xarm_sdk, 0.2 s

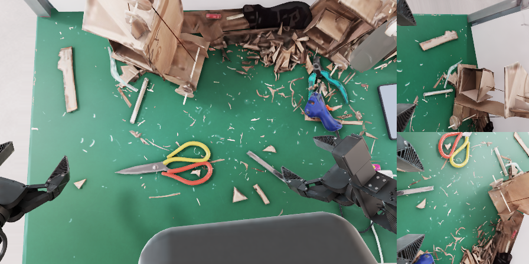R 250 -187 167, 47 42 -78, 65 -76 -1, 92. L 260 339 221, 77 -20 -61, -26 -96 -2, 108. Camera 155 32 870, 20 0 -98, -1 -100 0
right.set_servo_cartesian([250.0, -187.5, 166.8, -179.5, -38.9, 40.6])
right.set_gripper_position(721)
left.set_servo_cartesian([260.1, 338.9, 221.2, -178.3, -52.4, -16.7])
left.set_gripper_position(850)

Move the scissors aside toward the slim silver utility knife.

right.set_servo_cartesian([251.8, -153.2, 156.0, -180.4, -36.4, 47.6])
right.set_gripper_position(675)
